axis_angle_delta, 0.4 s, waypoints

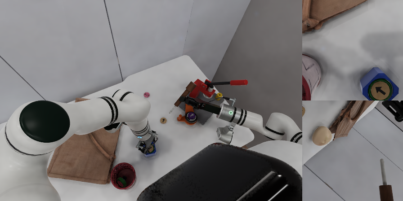R 346 -198 218, 76 65 -2, -44 52 73, 17. L 278 -19 95, -9 -12 -99, 55 -84 5, 42. Camera 103 65 776, 45 -23 -86, -46 -89 0

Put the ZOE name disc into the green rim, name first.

right position: 0.0 0.0 0.0; gripper: 0.0
left position: 0.9 2.2 1.5; rotation: -0.45 0.41 0.80 34.8; gripper: 5.8
